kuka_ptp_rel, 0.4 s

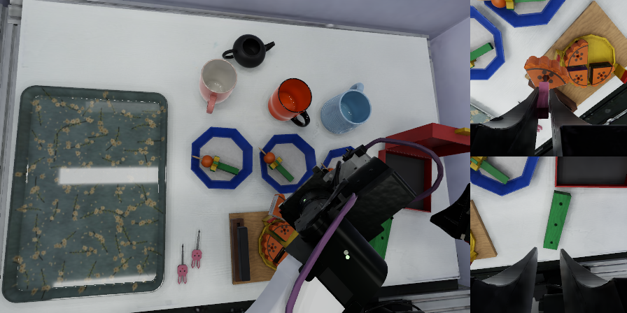R joints -3 79 84 -76 2 6, 254 -322 214, 33 -5 -94, -16 -99 0, 23. L joints -48 114 119 -70 2 -3, 290 -21 196, 27 -34 -90, -71 -70 5, 10. Camera 300 200 708, 15 -21 -97, -2 -98 21

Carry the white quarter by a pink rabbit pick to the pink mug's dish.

R: GRIP(24.1)
L: PTP_REL {A1 11.24, A2 9.96, A3 12.46, A4 -2.10, A5 1.31, A6 5.48}
L: GRIP(0.0)
